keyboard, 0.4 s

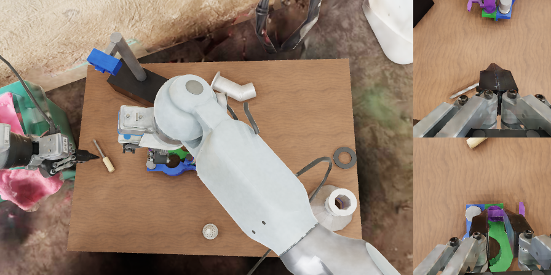R -213 821 191, -40 91 -2, -1 2 100, 17. L -326 790 176, 59 80 8, 12 2 -99, 0. Camera 967, -11 96 26, 99 11 0

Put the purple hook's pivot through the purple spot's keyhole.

R> f2 x13
